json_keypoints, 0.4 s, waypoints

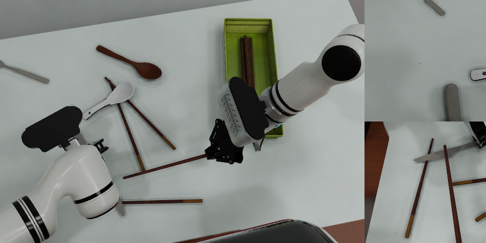R 313 -76 80, -2 50 -87, 100 3 -1, 6. L 400 175 15, 48 16 -86, 32 -95 0, 15. Camera 110 33 781, 37 -9 -92, -24 -97 0
{"right": {"points": [315.4, -136.6, 184.1, 299.8, -76.9, 80.4, 325.5, -76.0, 80.2]}, "left": {"points": [342.8, 156.2, 118.4, 405.6, 159.0, 14.7, 394.4, 191.7, 14.6]}}

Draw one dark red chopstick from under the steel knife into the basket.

{"right": {"points": [316.2, -158.8, 191.3, 321.8, -98.5, 87.2, 341.2, -103.6, 87.2]}, "left": {"points": [342.8, 156.1, 118.4, 403.3, 165.9, 14.7, 396.8, 184.8, 14.7]}}
